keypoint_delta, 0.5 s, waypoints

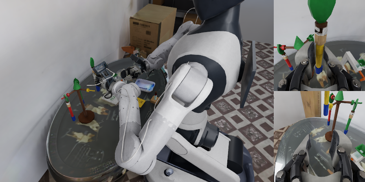R -81 657 811, -82 9 -56, -56 0 83, 39. L -224 582 733, -76 4 65, 65 -7 76, 15. Camera 958, 0 69 72, 100 0 0

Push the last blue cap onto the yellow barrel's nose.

R500500500503500496498500503 L529645479486505484506503507
